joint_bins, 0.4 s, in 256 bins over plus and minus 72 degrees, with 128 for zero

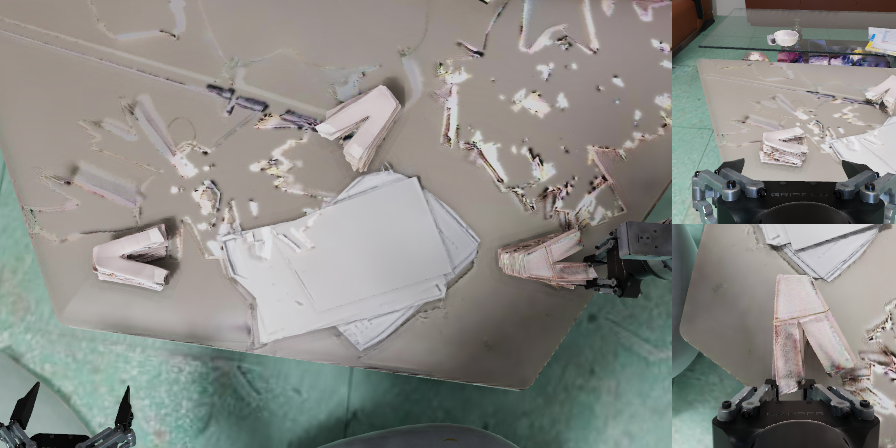R joints -64 25 10 101 -3 -22 -58, 329 -332 45, 8 28 -96, 97 -22 2, 22. L joints 112 -78 -72 -136 -19 33 39, 298 336 240, 79 -20 -58, -24 -97 0, 103. Camera 172 63 1208, 25 -5 -97, -20 -98 0

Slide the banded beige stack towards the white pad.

135 130 125 123 124 135 123 0 128 128 128 128 128 128 128 255
